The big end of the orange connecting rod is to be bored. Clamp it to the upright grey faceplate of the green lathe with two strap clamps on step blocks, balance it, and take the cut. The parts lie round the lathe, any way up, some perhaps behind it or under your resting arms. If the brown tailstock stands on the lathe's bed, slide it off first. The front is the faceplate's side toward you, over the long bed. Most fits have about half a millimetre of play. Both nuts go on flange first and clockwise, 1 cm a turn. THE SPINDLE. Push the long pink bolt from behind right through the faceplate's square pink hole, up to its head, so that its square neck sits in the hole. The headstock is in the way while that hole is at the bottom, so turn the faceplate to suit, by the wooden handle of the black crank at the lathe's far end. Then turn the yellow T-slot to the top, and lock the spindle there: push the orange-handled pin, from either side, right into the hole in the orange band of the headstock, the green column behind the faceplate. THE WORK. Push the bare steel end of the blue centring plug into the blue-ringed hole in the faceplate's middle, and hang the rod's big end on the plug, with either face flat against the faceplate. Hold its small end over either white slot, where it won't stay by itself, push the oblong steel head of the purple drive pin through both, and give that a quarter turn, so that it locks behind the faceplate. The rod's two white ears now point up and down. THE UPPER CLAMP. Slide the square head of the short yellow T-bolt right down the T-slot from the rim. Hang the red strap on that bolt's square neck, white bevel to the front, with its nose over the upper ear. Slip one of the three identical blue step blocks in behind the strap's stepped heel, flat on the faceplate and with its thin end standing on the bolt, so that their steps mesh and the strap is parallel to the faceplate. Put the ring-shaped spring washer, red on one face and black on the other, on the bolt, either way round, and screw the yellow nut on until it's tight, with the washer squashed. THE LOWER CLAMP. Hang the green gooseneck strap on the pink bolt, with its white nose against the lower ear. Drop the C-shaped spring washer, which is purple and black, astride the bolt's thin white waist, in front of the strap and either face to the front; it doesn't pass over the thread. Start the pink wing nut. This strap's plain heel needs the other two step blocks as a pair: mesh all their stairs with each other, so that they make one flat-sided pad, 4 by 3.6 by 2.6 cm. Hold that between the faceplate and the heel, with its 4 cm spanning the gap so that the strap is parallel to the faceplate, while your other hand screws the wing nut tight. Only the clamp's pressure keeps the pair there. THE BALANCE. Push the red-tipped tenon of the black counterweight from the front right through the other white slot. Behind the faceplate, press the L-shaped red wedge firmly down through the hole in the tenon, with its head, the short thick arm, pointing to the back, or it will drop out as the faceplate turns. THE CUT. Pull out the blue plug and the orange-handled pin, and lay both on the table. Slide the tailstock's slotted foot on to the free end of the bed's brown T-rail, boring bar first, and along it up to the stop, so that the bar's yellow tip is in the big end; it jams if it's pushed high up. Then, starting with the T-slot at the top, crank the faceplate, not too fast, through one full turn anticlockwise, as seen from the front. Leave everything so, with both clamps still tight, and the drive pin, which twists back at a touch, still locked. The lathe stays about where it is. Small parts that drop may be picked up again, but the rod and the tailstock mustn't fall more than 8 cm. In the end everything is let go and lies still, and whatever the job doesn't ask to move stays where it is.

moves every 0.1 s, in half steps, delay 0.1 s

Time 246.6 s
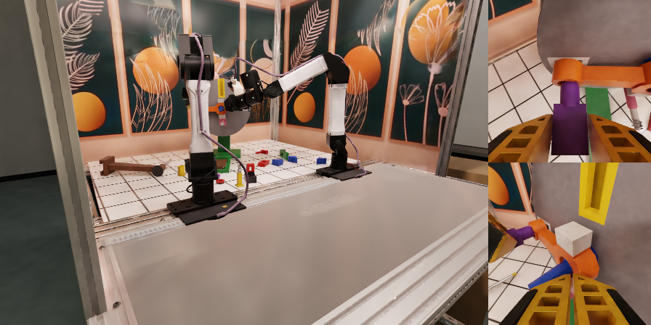C515 R477519552428527564567501575000 L450520546502573568600497500030

R540502568503530497500 L499500490
R540502568503530497500 L499500488
R540502568505530497500 L499500490
R540502568505530497500 L499500490
R540502568503530497500 L499500490
R540502568503530497500 L498500486
R540502568505530497500 L500500485
R540502568505530497500 L500500485
R540502568503530497500 L500500485
R540502568503530497500 L498500486
R540502568503530497500 L500500485
R540502568505530497500 L500500485
R540502568505530497500 L500500485
R540502568503530497500 L500500485
R540502568503530497500 L500500485
R540502568505530497500 L500500484
R540502568505530497500 L499500482
R540502568503530497500 L499500482
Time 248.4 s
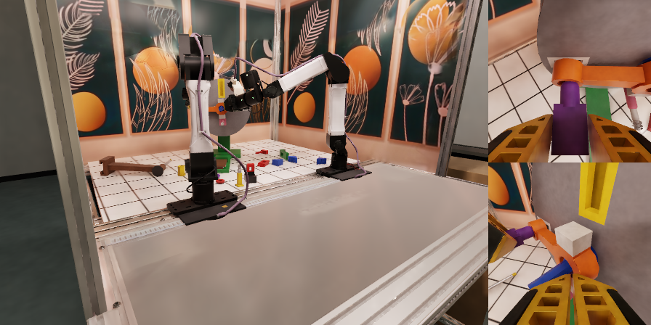C515 R477519552428527564567501575000 L450520546502573568600497500030

R540502568503530497500 L501500481
R540502568505530497500 L501500481
R540502568505530497500 L501500481
R540502568503530497500 L499500482
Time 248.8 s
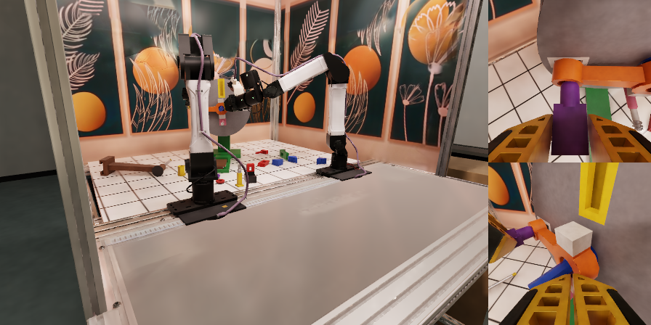C515 R477519552428527564567501575000 L450520546502573569600497500030

R540502568503530497500 L501500481
R540502568505530497500 L501500481
R540502568505530497500 L501500481
R540502568503530497500 L501500479
R540502568503530497500 L500500477
R540502568503530497500 L500500477
R540502568505530497500 L500500477
R540502568505530497500 L500500477
R540502568503530497500 L500500477
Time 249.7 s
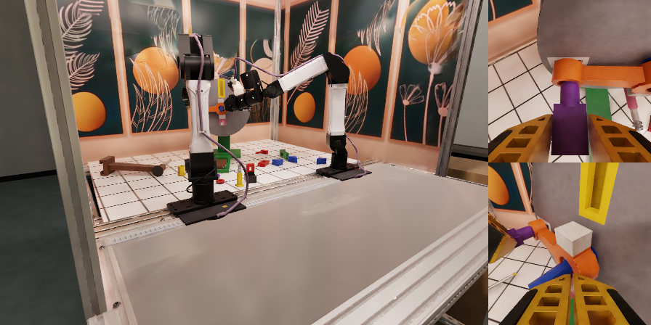C515 R477519552428527564566501575000 L450520546502572569600497500030

R540502568503530497500 L501500479
R539502564503530497500 L501498481
R533502547503524497500 L500500477494498501490
R533502547503524497500 L500500477494500501490
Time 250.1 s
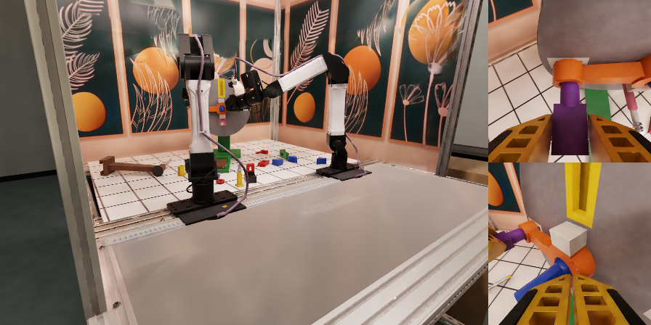C515 R478519554430527566568501573000 L450520546502571570600497500030

R533502547505524497500 L501500479494500501490
R533502547503524497500 L499500482494500501490
R533502547503524497500 L500502484494500501490
R533502547503524497500 L500502484494500500490
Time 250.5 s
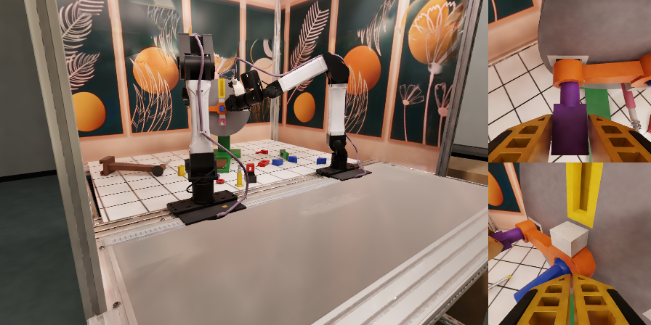C515 R478519554430527566568501573000 L450520545502571570600497500030

R533502547504524499500 L499504488494500500490
R533502547504524499500 L499506488494500500490
R533502547504524499500 L499506488494500500490
R533502547504524499500 L501506489493500504490
R533502547503524497500 L502506493492500508490
R533502547504524499500 L501504496493500506490
R533502547504524499500 L500504498493498506490
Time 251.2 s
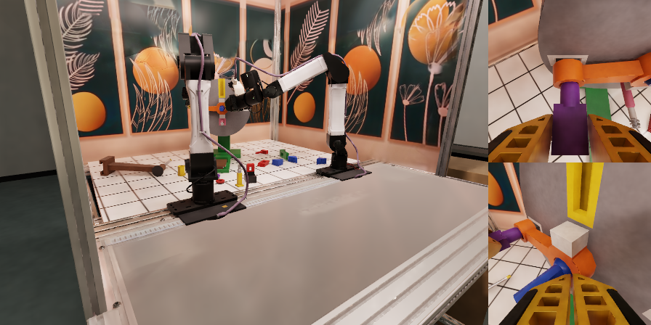C515 R478519554430527566568501573000 L450519545502571570600498500030

R533502547504524499500 L498504499493498504490
R533502547504524499500 L498504500493498504490
R533502547504524499500 L498504500493498504490
R533502547503524497500 L498504500493498504490
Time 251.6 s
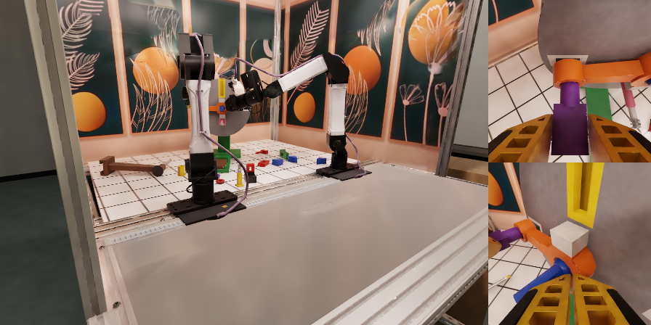C515 R478519554430528566568501573000 L450519545501571570600499500030

R533500547504524499500 L498506500493498504490
R533500547504524499500 L498506500493498504490
R533502547504524499500 L498506500492498502490
R533502547504524499500 L498506500492498502490
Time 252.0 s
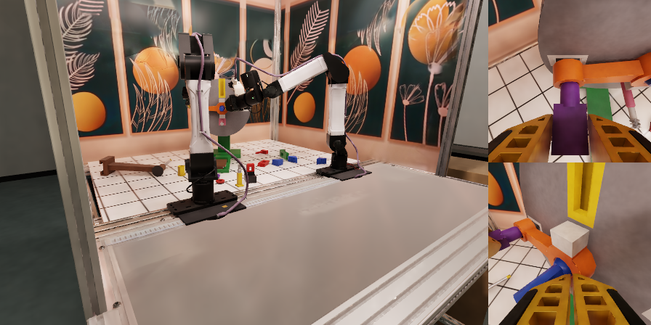C515 R478519554430528566568501573000 L450519545501571570600499500030

R533500547504524499500 L498508500494498501490
R533500547504524499500 L496510501494500501490
R533500547504524499500 L496512501494500501490
R533500547504524499500 L497510503493498504490
R533500547504524499500 L499508504493498506490
R533500547504524499500 L497508505493498506490
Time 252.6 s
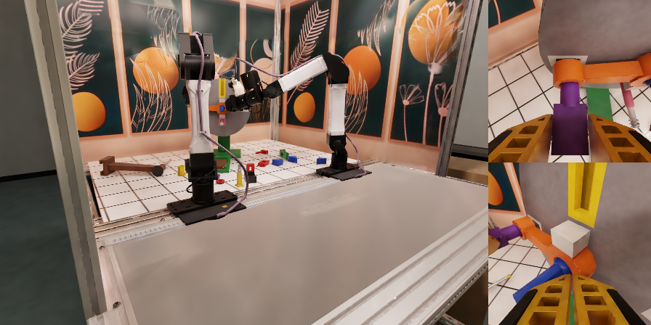C515 R478519554430528566568501573000 L450518545500571570600500500030

R533500547504524499500 L495510505495498503490
R531500548504524499500 L496510507494498501490
R531500548504524499500 L496510507494498501490
R531498548504524499500 L496510507494498501490
R531498548504524499500 L496512507494500501490
R533498547504524499500 L496512507494500501490
R531498548504524499500 L496512507494500501490
R531498548504524499500 L498512507494500501490
R530498546504524499500 L498512507
R531498548504524499500 L498512507494498501490
R531498548504524499500 L496512507494498501490
R531498548504524499500 L496514507
R531498548504524499500 L496516507
R531498548504524499500 L496516507494498501490
R531498548504524499500 L496516507494498501490
R531498548504524499500 L496516507
R531498548504524499500 L496516507
R531498548504524499500 L496516507494498501490
R531498548504524499500 L496516507
R531498548504524499500 L496516507
R531498548504524499500 L496516507
R531500548504524499500 L496518507494498501490
R533500547504524499500 L496520507
R531498548504524499500 L496520507
R531498548504524499500 L496520507
R531498548504524499500 L496520507
R531498548504524499500 L496520507
R531498548504524499500 L496520507
R531498548504524499500 L496520507494498501490
R531498548504524499500 L496520507
R531498548504524499500 L496520507
R530498546504524499500 L496522507
R531498548504524499500 L496524507
R531498548504524499500 L496524507494498501490
R530498546504524499500 L496524507
R531498548504524499500 L496524507
R531498548504524499500 L496524507494498501490
R531500548504524499500 L496524507494498501490
R531498548504524499500 L496524507494498501490
R531498548504524499500 L496524507494498501490
R533498547504524499500 L496524507494498501490
R531498548504524499500 L496524509494498501490
R531498548504524499500 L497524511494498501490
R531498548504524499500 L497524511
R531498548504524499500 L497524511
R531498548504524499500 L497524511
R531498548504524499500 L497524511
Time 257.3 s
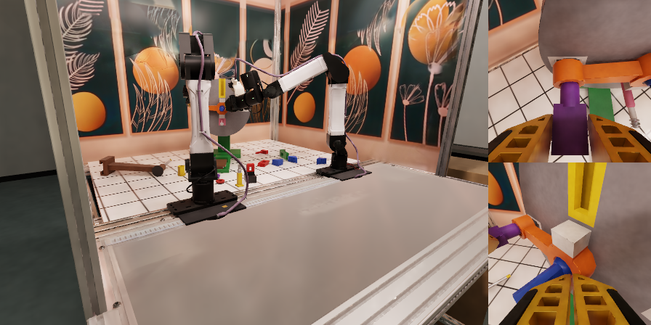C515 R478519554430528566568501573000 L450518545498572570600502500030

R531498548504524499500 L497522511
R533498547504524499500 L497522511
R533500547504524499500 L497518511
R533500547503524497500 L497514511
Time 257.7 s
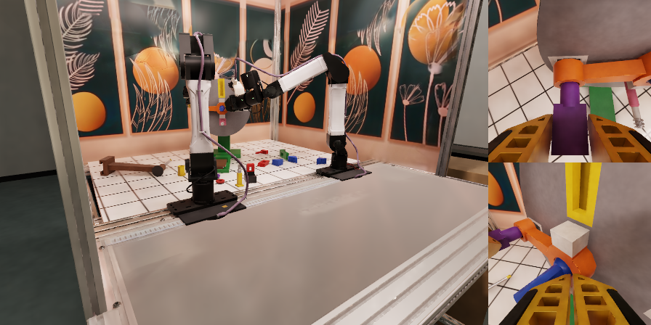C515 R478519554430527566568501573000 L450519545498573568600503501030

R533500547503524497500 L499510511
R533500547503524497500 L500504508
R533500547503524497500 L500504508
R533500547503524497500 L500502508
R533500547503524497500 L501500510
R533500547503524497500 L501500510
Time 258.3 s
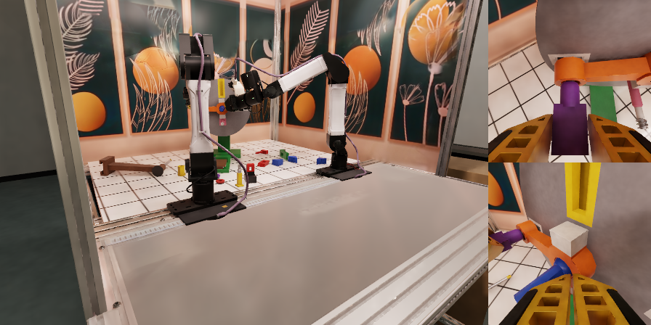C515 R478519554430527566568501573000 L450520545497574567600503501030

R533500547503524497500 L500500508
R532500545503524497500 L498500509
R533500547503524497500 L500502508
R533500547503524497500 L501502510
R532500545503524497500 L501500510
R533500547503524497500 L501502510
R533500547503524497500 L500502508
R533500547505524497500 L499500511
R533500547503524497500 L499498511
R533500547503524497500 L499498511
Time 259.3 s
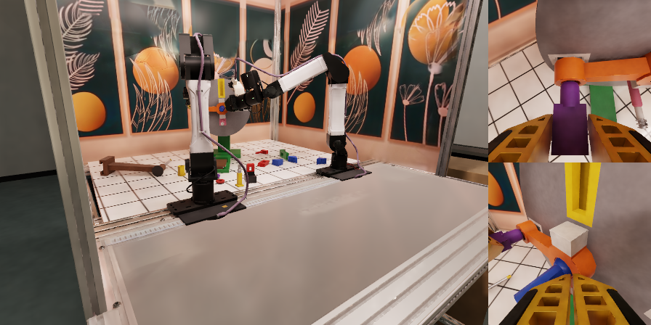C515 R478519554430527566568501573000 L450520545497574567600503501030

R533500547503524497500 L499498511
R533500547503524497500 L499498511
R533500547503524497500 L499498511
R532500545503524497500 L499498511
R533500547503524497500 L499498511
R533500547503524497500 L499498511
R533500547503524497500 L499498511
R533500547503524497500 L499496511
R533500547503524497500 L499496513
R533500547503524497500 L499496513
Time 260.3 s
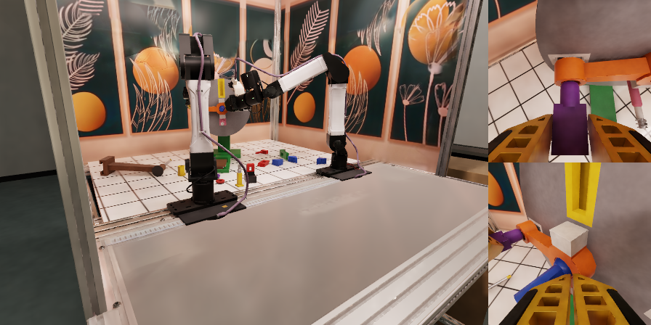C515 R478519554430527566568501573000 L450520545497575567600503501030

R533500547503524497500 L499496513
R533500547503524497500 L499496513
R533500547503524497500 L499496513
R533500547503524497500 L499496513
R532500545503524497500 L499496513
R533500547503524497500 L499496513
R533500547503524497500 L499496513
R533500547503524497500 L499494511
R533500547503524497500 L496492509
R533500547505524497500 L496494509
R533500547503524497500 L496494509
R533500547503524497500 L496494509
R533500547503524497500 L496492509
R532500545503524497500 L496494509
R533500547503524497500 L496494509
R533500547503524497500 L496494509
R533500547503524497500 L496494509
R533500547503524497500 L496492507
R533500547503524497500 L498490507
R533500547503524497500 L496490507
R533500547503524497500 L496490507
R533500547503524497500 L498490507
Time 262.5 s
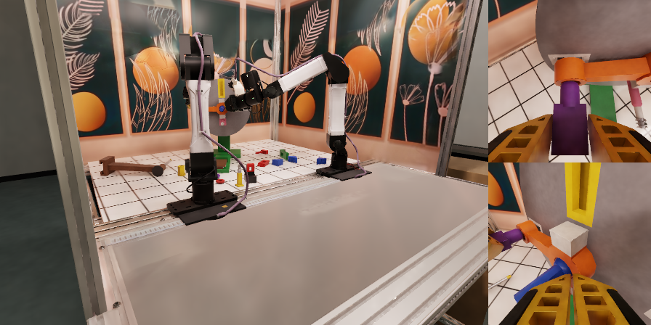C515 R478519554430527566568501573000 L450520545497575566600503501030

R533500547503524497500 L497492505
R533500547503524497500 L497492505
R533500547503524497500 L497492505
R533500547503524497500 L499492504
R533500547503524497500 L501492504
R533500547503524497500 L500494502
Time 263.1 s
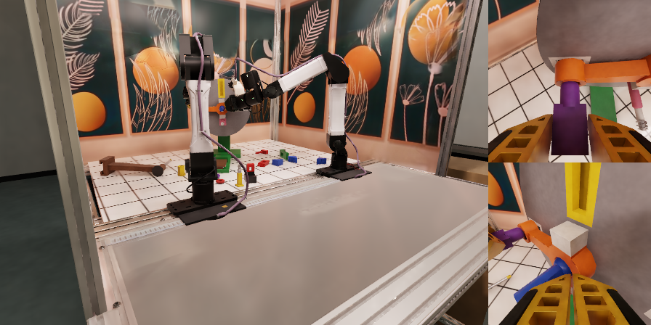C515 R478519554430527566568501573000 L449520546497574567600503501030

R533500547503524497500 L500492502
R533500547503524497500 L500494502
R533500547503524497500 L500494502
R533500547503524497500 L500494502
R533500547503524497500 L500494502
R533500547503524497500 L500494502
R533500547503524497500 L498494500
R533500547503524497500 L498494500
R533500547503524497500 L500494502
R533500547503524497500 L500494502
R533500547503524497500 L500494502
R532500545503524497500 L498494500
R533500547503524497500 L500494502
R533500547503524497500 L500494502
R533500547505524497500 L500494502
R533500547503524497500 L498496500
R533500547503524497500 L507494502503502495490
R533500547503524497500 L516492504505504488490
R533500547503524497500 L507490513508502490490
R533500547503524497500 L499488521510502491490
R533500547503524497500 L504488524513502493490
R533500547503524497500 L506490525515504492490
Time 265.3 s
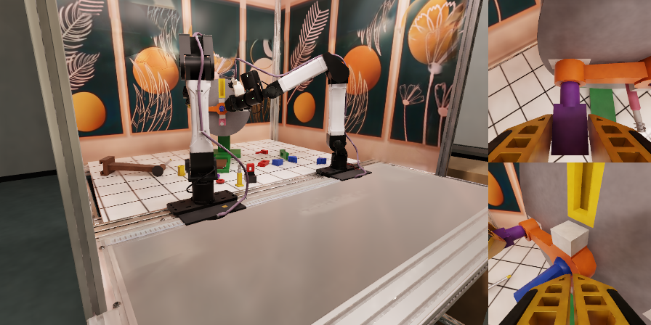C515 R478519554430527566568501573000 L449519547498573568600502501030

R533500547504524499500 L504492524515502492490
R533500547503524497500 L500492525517502494490
R533500547503524497500 L502488524519502495490
R533500547503524497500 L502488522521500495490
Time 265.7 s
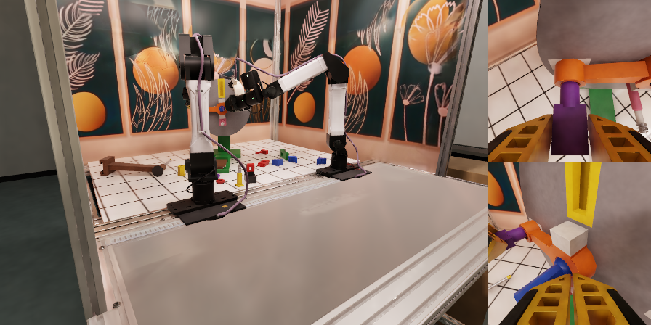C515 R478519554430527566568501573000 L449520547499573569600501500030

R533500547503524497500 L502488522521500495490
R533500547503524497500 L502488522521500495490
R533500547503524497500 L502488522519502493490
R533500547503524497500 L502488522519502493490
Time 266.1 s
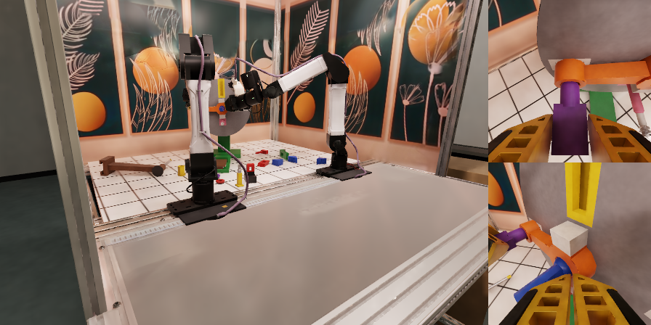C515 R478519554430527566568501573000 L449521547499569572600501500030

R533500547503524497500 L501488520519502495490
R533500547503524497500 L503488520519500495490
R533500547503524497500 L502490514515500496490
R533500547503524497500 L502494510509500496490
